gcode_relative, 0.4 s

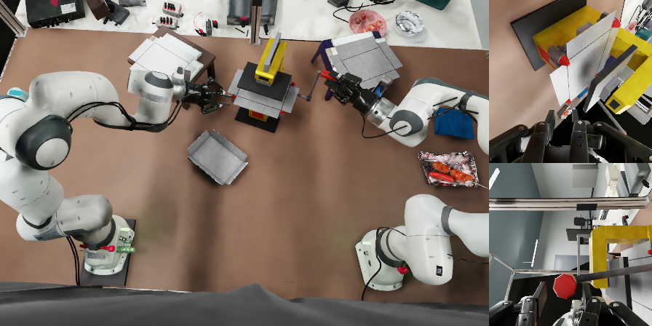R 518 -260 371, 59 81 2, 1 1 -100, 49. L 488 97 246, 14 -88 -46, 72 -23 65, 26. Camera -145 14 1286, 35 0 -94, 5 -100 2

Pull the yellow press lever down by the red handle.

T1 G91 G1 X0.2 Y-0.3 Z-1.0 A-0.1 B-0.2 C-0.2 S0.0
T2 G91 G1 X-0.2 Y0.1 Z0.4 A0.0 B0.0 C0.0 S26.2
